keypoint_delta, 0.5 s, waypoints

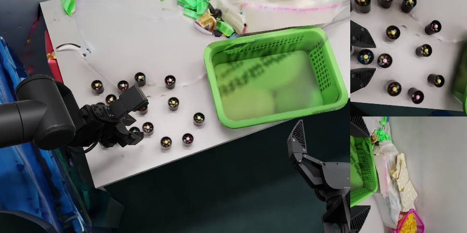R 290 664 217, 7 29 96, 100 -1 -7, 108. L -105 947 278, 35 91 23, 53 2 -85, 37. Camera 1015, 0 95 31, 100 0 0

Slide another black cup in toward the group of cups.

L579499473504500495500501503
